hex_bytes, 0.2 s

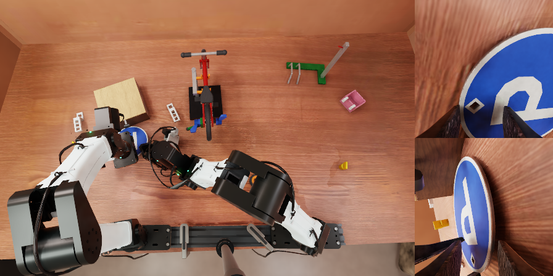R -228 761 216, -78 47 42, 41 89 -22, 30. L -275 757 202, -5 99 16, -28 -16 95, 36. Camera 786, -2 95 32, 100 2 0

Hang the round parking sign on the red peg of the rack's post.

8047E683A800800800AD08008008008008008009C7
